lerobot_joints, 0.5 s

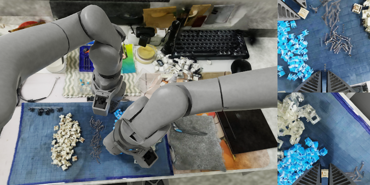R joints 8 -34 -116 -115 -47 34 49, 405 -6 22, 18 16 -97, -64 77 0, 13. L joints -7 1 121 -45 20 -59 -43, 537 4 24, 2 -1 -100, 29 96 -1, 9. Camera 179 27 764, 48 -16 -86, -12 -99 12
{"right_j1.pos": 8.0, "right_j2.pos": -34.0, "right_j3.pos": -116.1, "right_j4.pos": -115.5, "right_j5.pos": -46.6, "right_j6.pos": 33.8, "right_j7.pos": 48.9, "right_grip.pos": 11, "left_j1.pos": -6.5, "left_j2.pos": 1.3, "left_j3.pos": 121.2, "left_j4.pos": -44.9, "left_j5.pos": 19.6, "left_j6.pos": -58.9, "left_j7.pos": -42.5, "left_grip.pos": 7}

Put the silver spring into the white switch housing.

{"right_j1.pos": 7.6, "right_j2.pos": -34.1, "right_j3.pos": -116.3, "right_j4.pos": -115.4, "right_j5.pos": -47.1, "right_j6.pos": 33.7, "right_j7.pos": 48.8, "right_grip.pos": 7, "left_j1.pos": -5.8, "left_j2.pos": 0.7, "left_j3.pos": 121.5, "left_j4.pos": -43.8, "left_j5.pos": 20.1, "left_j6.pos": -59.3, "left_j7.pos": -42.2, "left_grip.pos": 9}
